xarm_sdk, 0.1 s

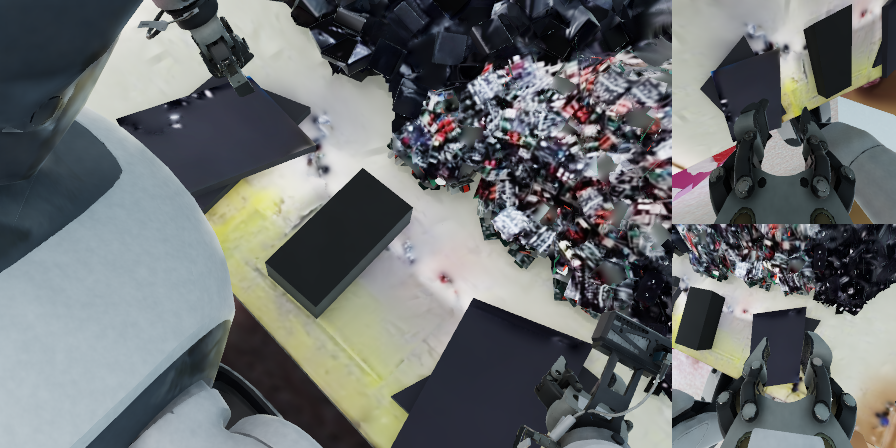R 359 -352 195, 65 33 -68, 31 -94 -15, 45. L 349 216 211, 14 -34 -93, -33 -90 29, 39. Camera 37 -287 987, 30 30 -91, 71 -70 0
right.set_servo_cartesian([358.7, -351.9, 194.6, -167.5, -45.5, 9.5])
right.set_gripper_position(318)
left.set_servo_cartesian([349.5, 216.1, 211.0, 162.9, -13.6, -16.0])
left.set_gripper_position(275)

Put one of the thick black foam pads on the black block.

right.set_servo_cartesian([354.4, -359.6, 176.4, -165.6, -39.5, 10.7])
right.set_gripper_position(309)
left.set_servo_cartesian([345.1, 156.1, 192.8, 159.0, 0.4, -17.3])
left.set_gripper_position(267)
